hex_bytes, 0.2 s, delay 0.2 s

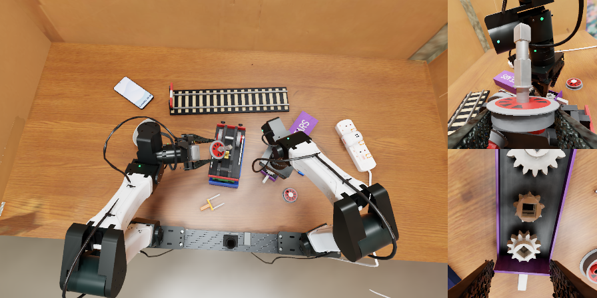R 175 843 208, -1 100 1, 85 2 -53, 44. L -26 701 223, 98 14 13, 10 24 -97, 47. Camera 901, 1 95 31, 100 -1 0

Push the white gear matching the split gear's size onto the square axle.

7F580284880080080085E800800800800800800AEA
